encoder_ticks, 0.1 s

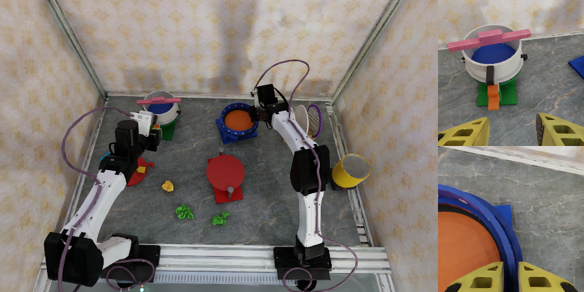R joints 15 128 111 -36 3 1, 563 -159 120, 59 11 -80, 22 -98 3, 6. L joints -5 71 55 -15 0 3, 392 243 231, 84 -13 -53, -16 -99 0, 34. Camera -108 11 995, 50 -1 -87, 1 -100 2
2222,3505,3312,1643,2085,2060,6,1995,2850,2671,1874,2047,2080,34

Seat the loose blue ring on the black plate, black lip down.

2220,3504,3292,1665,2083,2058,0,1995,2850,2671,1874,2047,2080,35
